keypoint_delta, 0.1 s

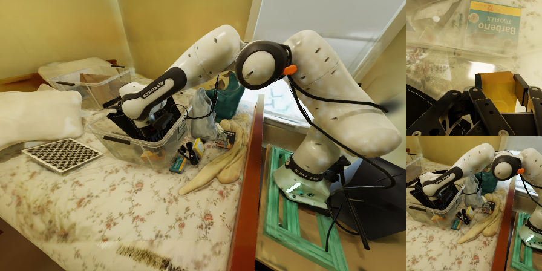R -183 506 473, 33 93 -16, -13 -13 -98, 42. Camera 596, 5 63 78, 100 -7 0

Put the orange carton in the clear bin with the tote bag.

R497511498489496456500505533
